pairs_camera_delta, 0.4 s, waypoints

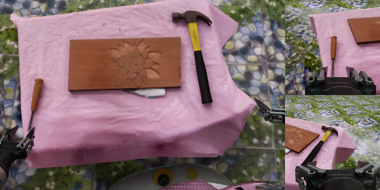R 349 -15 851, -37 -53 76, 88 -45 11, 104. L -338 97 897, 8 -47 88, 99 9 -4, 47. Camera 957, 0 -28 -96

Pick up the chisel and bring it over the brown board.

L: position x=-9 y=-1 z=+16 rotation rx=-2.3 ry=-0.4 rz=+0.7 grip=-8
